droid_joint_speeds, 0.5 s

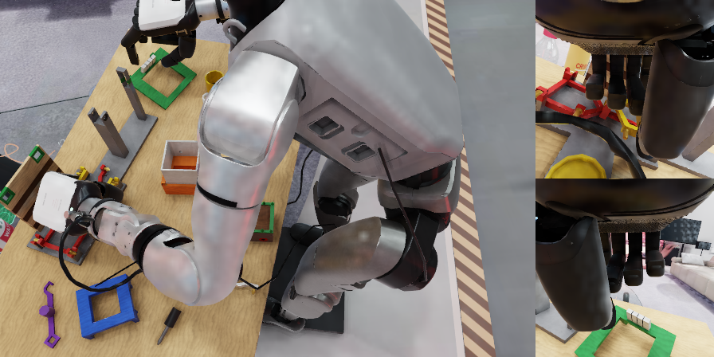R joints -50 -105 65 -24 -4 25 -57, 291 -209 282, 30 14 -94, 89 32 34, 45, tips 6 84 207, -10 179 199, -14 79 131, -32 79 122, -51 87 115. L joints -55 41 -28 13 17 5 12, 336 69 216, -3 -78 -63, -98 15 -15, 59, tips -53 -81 191, -71 -191 183, -50 -79 119, -66 -78 108, -83 -83 96. Camera -54 359 879, 8 -48 -87, -99 -17 0

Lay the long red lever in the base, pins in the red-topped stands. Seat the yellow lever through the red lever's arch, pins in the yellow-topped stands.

[0.00, 0.00, 0.00, 0.00, 0.00, 0.00, 0.00, 0.50, 0.000, 0.000, 0.000, 0.000, 0.000, 0.000, 0.000, 0.000, 0.000, 0.000, 0.000, 0.000, 0.000, 0.000, 0.000, 0.00, 0.00, 0.01, 0.00, -0.01, -0.01, -0.01, 0.42, 0.000, 0.000, 0.000, 0.000, 0.000, 0.000, 0.000, 0.000, 0.000, 0.000, 0.000, 0.000, 0.000, 0.000, 0.000]
